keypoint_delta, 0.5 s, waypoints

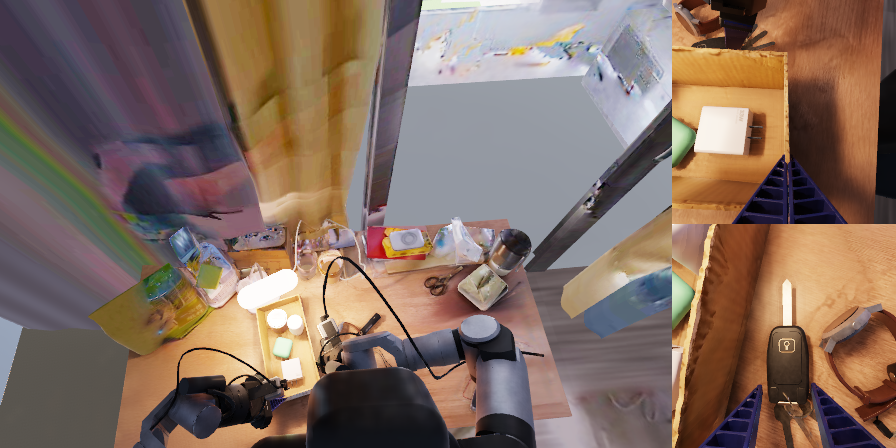R -31 1212 264, -29 90 33, 88 11 47, 44. L -158 1170 145, 62 76 19, 30 0 -95, 3. Camera 1235, -2 87 49, 100 2 0

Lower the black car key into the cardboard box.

R500495499540506520463496479 L500500500499500504502500495
